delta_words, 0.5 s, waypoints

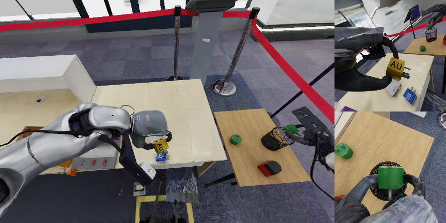R 523 501 241, -25 86 44, 87 0 49, 41, tips 72 93 130, 61 146 131, 38 110 68, 21 117 74, -1 120 70. L -39 397 153, 17 99 -1, -92 16 -36, 44, tips 54 -93 137, 44 -153 138, 17 -116 74, -1 -125 83, -22 -128 77. Camera 638, -3 82 58, 100 3 0

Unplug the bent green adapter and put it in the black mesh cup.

R left 2 down 19 tipaway 0 close 14t500500500i500500500 L right 0 close 12t500501500i500500500m500500500
